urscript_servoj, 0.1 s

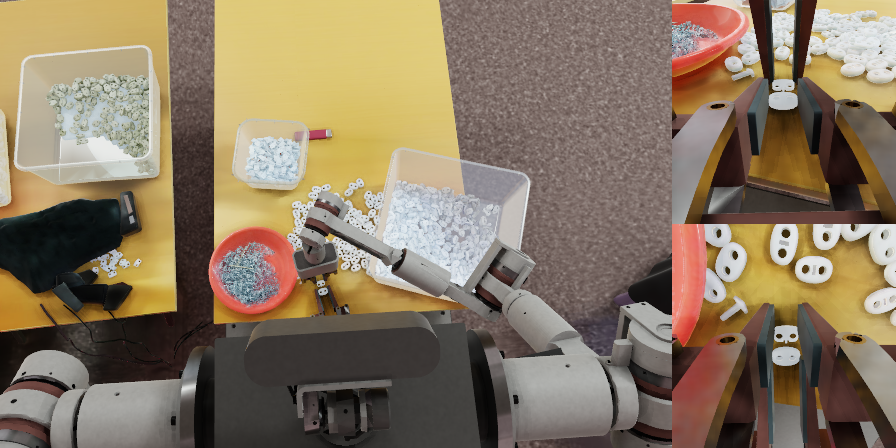R joints 130 -101 -146 -78 29 108 50, 282 38 18, 0 0 -100, 22 -98 0, 16. L joints -49 -108 151 -70 117 77 -107, 242 28 16, 90 21 -38, 23 -97 0, 21. Camera 4 3 1302, 30 -1 -95, -6 -100 -1
servoj([2.2759, -1.7696, -2.5494, -1.3537, 0.5020, 1.8909, 0.8666]) # right
rq_move(203) # right
servoj([-0.8587, -1.8880, 2.6292, -1.2244, 2.0491, 1.3489, -1.8683]) # left
rq_move(187) # left

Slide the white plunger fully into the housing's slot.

servoj([2.2721, -1.7658, -2.5510, -1.3595, 0.5041, 1.8883, 0.8651]) # right
rq_move(219) # right
rq_move(204) # left
